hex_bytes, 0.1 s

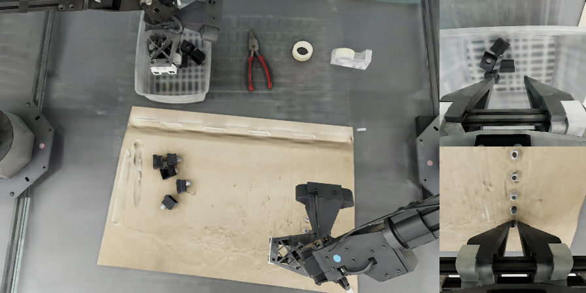R 131 769 -25, -1 100 1, 99 1 -11, 7. L -124 731 381, 11 99 0, -3 0 -100, 44. Camera 788, -4 97 24, 100 4 0

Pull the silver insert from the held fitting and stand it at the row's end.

800800800800800800FFF80780F76A7F47F580F497
